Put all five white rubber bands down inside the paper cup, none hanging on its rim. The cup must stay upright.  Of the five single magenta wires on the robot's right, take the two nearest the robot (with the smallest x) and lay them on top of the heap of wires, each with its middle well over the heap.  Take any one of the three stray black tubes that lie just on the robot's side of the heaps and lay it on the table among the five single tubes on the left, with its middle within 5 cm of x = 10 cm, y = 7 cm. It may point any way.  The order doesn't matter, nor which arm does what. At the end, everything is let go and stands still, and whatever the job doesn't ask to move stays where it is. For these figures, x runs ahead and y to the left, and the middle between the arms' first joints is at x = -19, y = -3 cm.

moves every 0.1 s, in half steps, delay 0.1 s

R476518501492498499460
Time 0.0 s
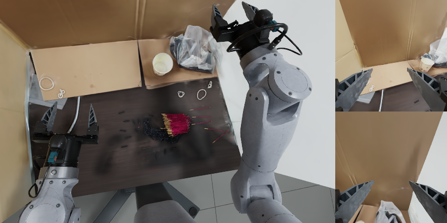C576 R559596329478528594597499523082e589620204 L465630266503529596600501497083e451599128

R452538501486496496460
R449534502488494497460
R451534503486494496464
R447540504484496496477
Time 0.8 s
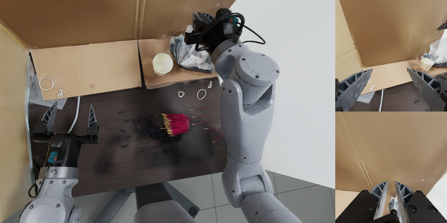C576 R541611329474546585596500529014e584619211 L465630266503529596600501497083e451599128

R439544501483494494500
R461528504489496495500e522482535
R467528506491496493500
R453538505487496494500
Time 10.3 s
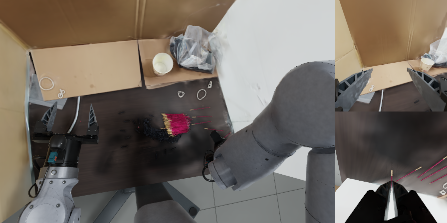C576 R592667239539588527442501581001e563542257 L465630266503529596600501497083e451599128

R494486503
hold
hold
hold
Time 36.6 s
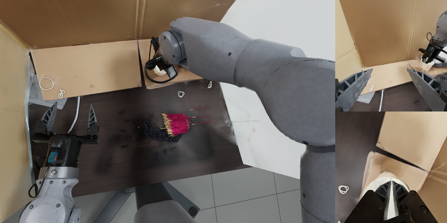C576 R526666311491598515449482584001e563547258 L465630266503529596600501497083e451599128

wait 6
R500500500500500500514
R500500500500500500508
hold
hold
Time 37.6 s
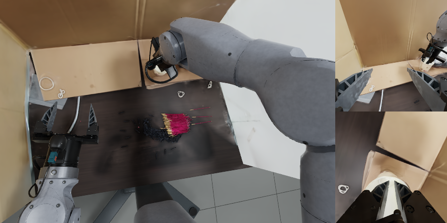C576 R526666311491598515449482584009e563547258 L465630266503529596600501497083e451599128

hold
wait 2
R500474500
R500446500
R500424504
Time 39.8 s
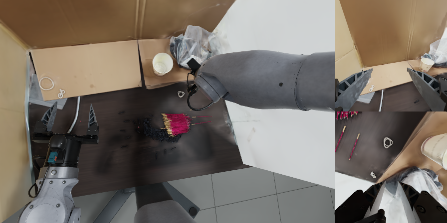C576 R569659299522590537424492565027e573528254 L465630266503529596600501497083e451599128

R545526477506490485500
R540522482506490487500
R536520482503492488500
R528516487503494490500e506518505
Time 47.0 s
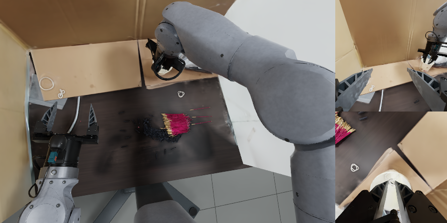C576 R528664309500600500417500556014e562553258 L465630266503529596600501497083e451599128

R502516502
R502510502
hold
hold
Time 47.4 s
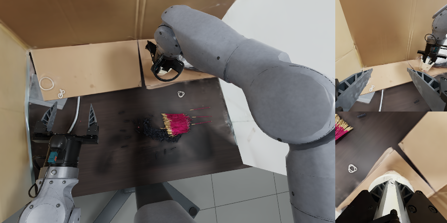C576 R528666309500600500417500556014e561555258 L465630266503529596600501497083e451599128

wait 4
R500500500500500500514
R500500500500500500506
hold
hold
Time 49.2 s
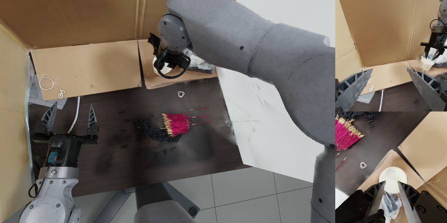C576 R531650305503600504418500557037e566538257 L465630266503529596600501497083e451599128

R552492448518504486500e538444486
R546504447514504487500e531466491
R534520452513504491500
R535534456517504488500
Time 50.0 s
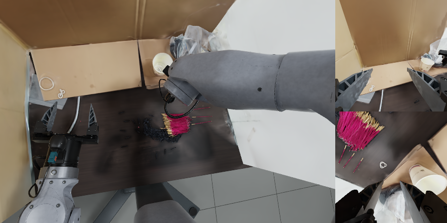C576 R546658291520594526421500562038e569531255 L465630266503529596600501497083e451599128

R513526477505500493500
R512522481505500494500
R508514487
R507512489502502496500
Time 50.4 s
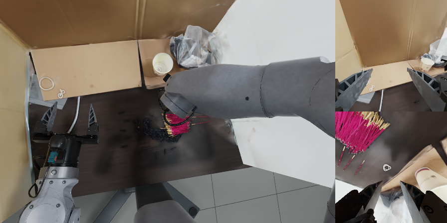C576 R548662288523593530421500562038e568534256 L465630266503529596600501497083e451599128

R507510491
R506514487502500496500
R507512489
R505514489502500498500e504516504
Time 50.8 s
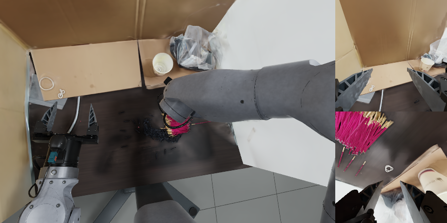C576 R549664286526591532422500562038e567536256 L465630266503529596600501497083e451599128

R505508493
R501504492
hold
hold
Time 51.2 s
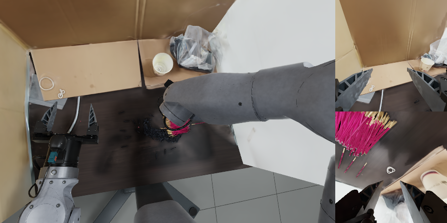C576 R550665285526591533422500562038e567538257 L465630266503529596600501497083e451599128

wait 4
R504518502
R507536505
R511550505
R512554503
R510542503
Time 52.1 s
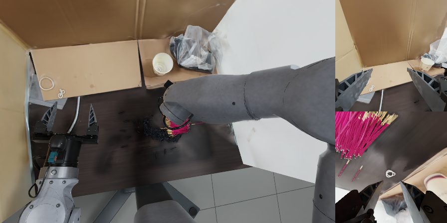C576 R551673287526591533422499562038e567543258 L465630266503529596600501497083e451599128

R508528501
R504518502
R502516500
R502510500500500498461
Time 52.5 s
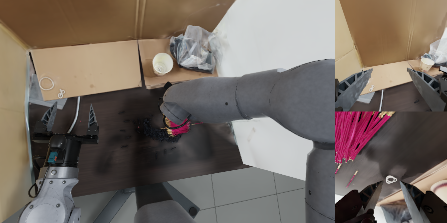C576 R552677287526591533422500562038e567548258 L465630266503529596600501497083e451599128

R502506500500500498461
R502502502500500498475
R502502500500502498475
R502502500500500500475
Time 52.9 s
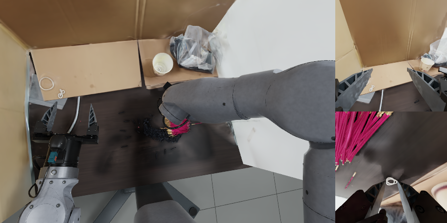C576 R552678287527591533422500563025e566547258 L465630266503529596600501497083e451599128

R499476494
R493452489
R489436491
R489434493
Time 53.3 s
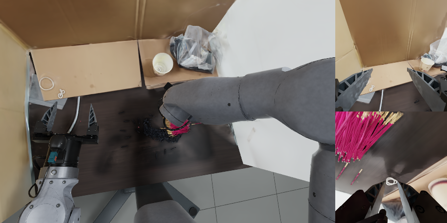C576 R551671285526591533422500562025e567543258 L465630266503529596600501497083e451599128

R494458497
R498482502
hold
Re508506501
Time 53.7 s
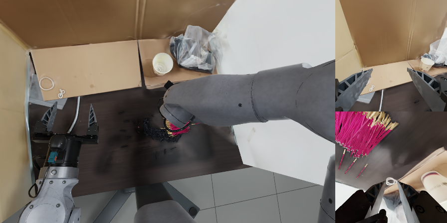C576 R550666285526591533422500562025e568538257 L465630266503529596600501497083e451599128

Re508506501
hold
hold
hold
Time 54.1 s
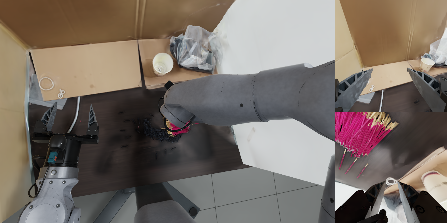C576 R550666285526591533422500562025e570537257 L465630266503529596600501497083e451599128

hold
R484480516495498509490
R468458535488496519490
R457434561487494525490
R451424573487494529490
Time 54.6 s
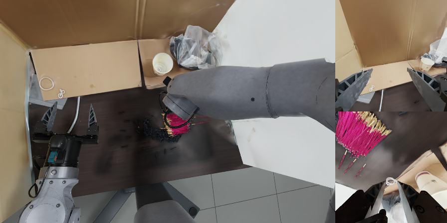C576 R544660289515596525420497559025e573533256 L465630266503529596600501497083e451599128

R451436573489494527490
R456452567491496523490
R464468552492496519490
R464488554490496519490e509534509
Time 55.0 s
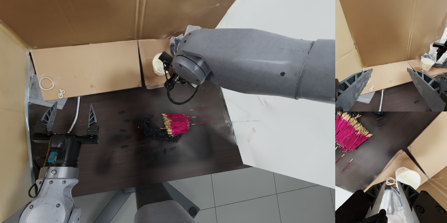C576 R535649300497599517418488556025e577532255 L465630266503529596600501497083e451599128

R459502558490496519490e498552516
R466508550492498515490
R476524530495500507490
R484536518498500504490
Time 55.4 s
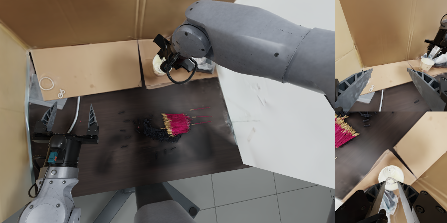C576 R528652310487599510418483555025e576539257 L465630266503529596600501497083e451599128

R489528507
R496524504
R498524504
R500528502
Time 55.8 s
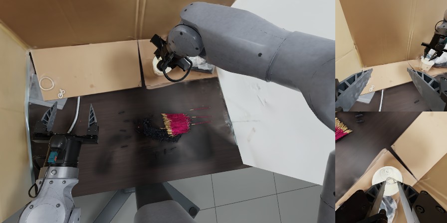C576 R527657310486599510418483555025e574544258 L465630266503529596600501497083e451599128

R500520502
R500516500
R502514502
R502516502
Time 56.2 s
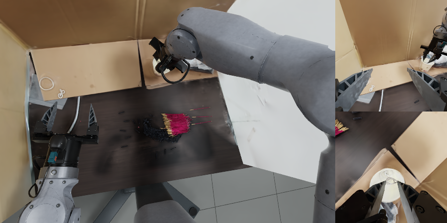C576 R527660310486599509418483555025e574547258 L465630266503529596600501497083e451599128

R502516502
R502516502
R502510502
R500504502
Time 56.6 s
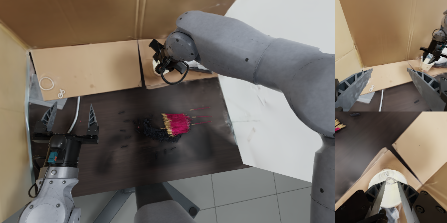C576 R527663310486599509418483555025e573548258 L465630266503529596600501497083e451599128

hold
hold
hold
hold
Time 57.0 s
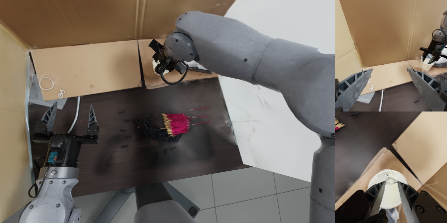C576 R527663310486599510418483555025e573549258 L465630266503529596600501497083e451599128

hold
R502500500500500500514
R502500500500500500506
hold
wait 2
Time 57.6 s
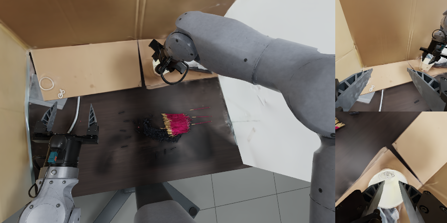C576 R527663310486599510418483555031e573549258 L465630266503529596600501497083e451599128

hold
hold
R500472500
R500442500
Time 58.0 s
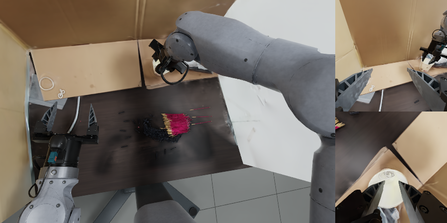C576 R527662310486599509418483555031e574546258 L465630266503529596600501497083e451599128

R498424484498498500482
R496422463498494502482
R497454441494490501490
R498482433492488499500
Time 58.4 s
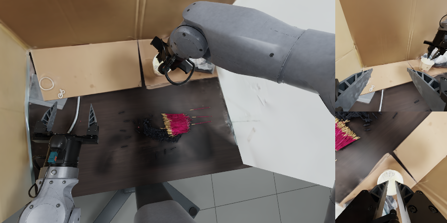C576 R527649303486599506416484552014e578537257 L465630266503529596600501497083e451599128

R498498425492488499500
R500498450496492500500e525494497
R502504450494490499500e522502499
R497510435488486501500
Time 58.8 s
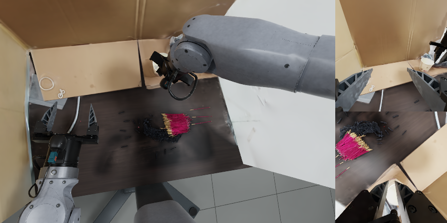C576 R527649292486599501412487546014e581534256 L465630266503529596600501497083e451599128

R499516423486484498500
R500510450492490497500
R500514450492488499500
R499518437490484499500
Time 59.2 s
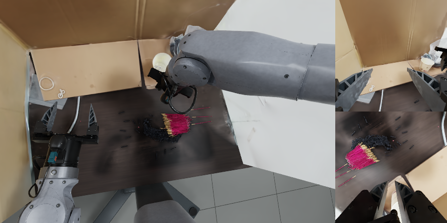C576 R527652280487599493408491538014e582534256 L465630266503529596600501497083e451599128

R501522424488482499500
R500516448492488499500
R500516448490488497500e504518504
R499520437488484497500e502522504
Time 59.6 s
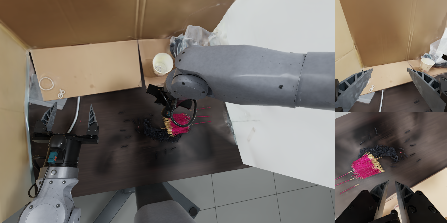C576 R528655269490598486404495529014e582535256 L465630266503529596600501497083e451599128

R495524421486482500500
R498516445490488499500
R498514445490488499500
R499518437490484499500
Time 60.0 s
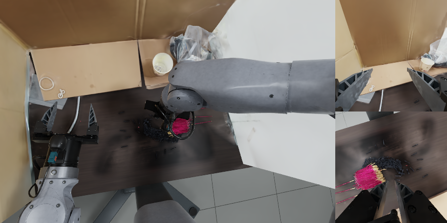C576 R527659257492597477402497520014e581539257 L465630266503529596600501497083e451599128

R499524423488480499500
R498516445490486499500
R500514450492488499500
R499514452492488497500
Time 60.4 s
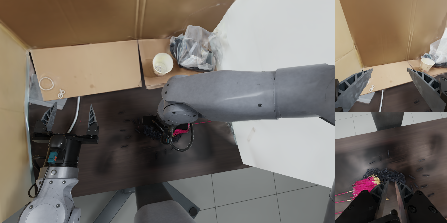C576 R527662246495595471401498510014e579541257 L465630266503529596600501497083e451599128

R500516448490488497500
R501512458492490499500e498522504
R500510466494492499500e502520502
R497506475
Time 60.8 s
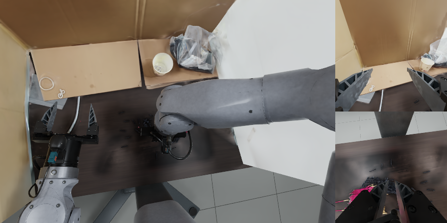C576 R527665237499594465400500503014e577544258 L465630266503529596600501497083e451599128

R498504482498496500500
R498504482498494500500
R498504482
R498504482496496500500
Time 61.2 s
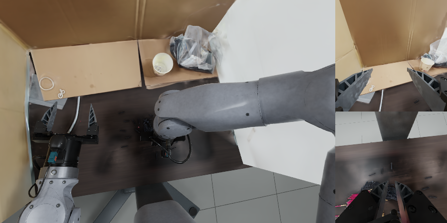C576 R527666234500593464400500501014e577546258 L465630266503529596600501497083e451599128

R498504482
R498504484498496500500
R497502490
R499502494
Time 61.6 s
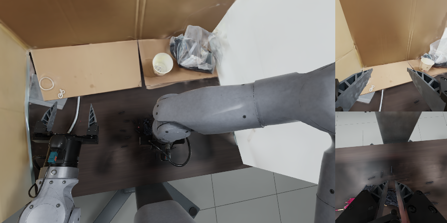C576 R527666232501593463400500499014e576547258 L465630266503529596600501497083e451599128

hold
hold
R500514484498498500500
R501530470498496500500
R503542460500494500500
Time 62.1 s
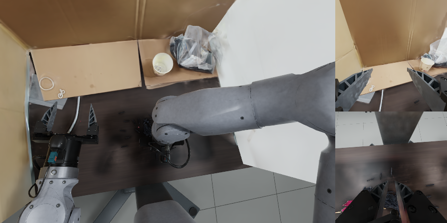C576 R527669229501593462400500497014e575549258 L465630266503529596600501497083e451599128

R503544458
R504534464498496498500
R503524474
R499518490
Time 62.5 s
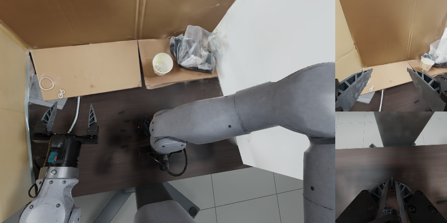C576 R528676223502593462400500494014e572554259 L465630266503529596600501497083e451599128

R500518496
R500510500500500500486
R500504500500500500486
hold
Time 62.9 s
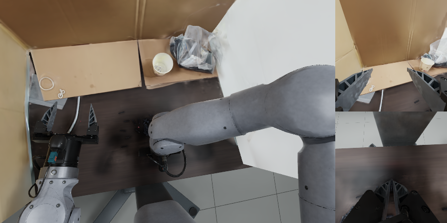C576 R528678222502593462400500494003e571555259 L465630266503529596600501497083e451599128

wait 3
R494476503
R487452505
R481436506
R483434506
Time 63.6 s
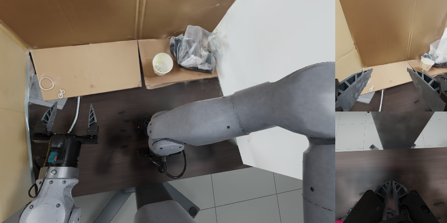C576 R526671222503592462400501494003e572552259 L465630266503529596600501497083e451599128

R489460507e516478500
R495484506e512498499
hold
hold
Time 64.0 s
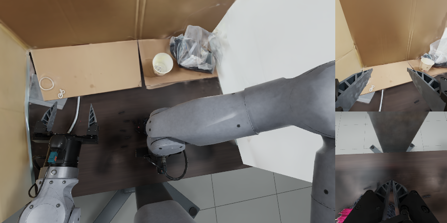C576 R525666223502593462400500494003e573548258 L465630266503529596600501497083e451599128

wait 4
R482500518502514500497
R466498536502526500497
R456498549502534500497
R454498551502536500497
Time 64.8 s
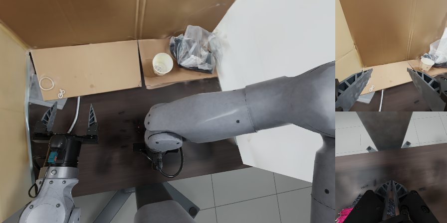C576 R519665228497593463400500510003e574549259 L465630266503529596600501497083e451599128

R454498553502534500497
R456498553502534500497
R456498551504536498497
R454498549504536498497
